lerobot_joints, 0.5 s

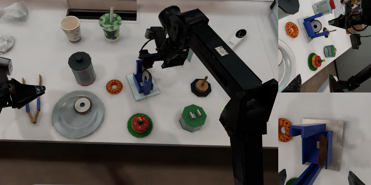R joints 24 129 123 -69 -17 8, 437 -64 116, 9 35 -93, 32 -90 -31, 74. L joints 25 86 60 -62 72 19, 299 266 188, 40 -86 -33, -16 -42 89, 34. Camera 8 -6 737, 47 -1 -88, 1 -100 2
{"right_j1.pos": 23.7, "right_j2.pos": 129.1, "right_j3.pos": 123.3, "right_j4.pos": -69.0, "right_j5.pos": -17.2, "right_j6.pos": 7.5, "right_grip.pos": 84, "left_j1.pos": 24.7, "left_j2.pos": 86.1, "left_j3.pos": 59.8, "left_j4.pos": -62.3, "left_j5.pos": 71.7, "left_j6.pos": 19.5, "left_grip.pos": 38}

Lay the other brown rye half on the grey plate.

{"right_j1.pos": 22.6, "right_j2.pos": 129.5, "right_j3.pos": 123.1, "right_j4.pos": -70.5, "right_j5.pos": -18.9, "right_j6.pos": 5.9, "right_grip.pos": 84, "left_j1.pos": 24.7, "left_j2.pos": 86.1, "left_j3.pos": 59.8, "left_j4.pos": -62.3, "left_j5.pos": 71.7, "left_j6.pos": 19.5, "left_grip.pos": 38}
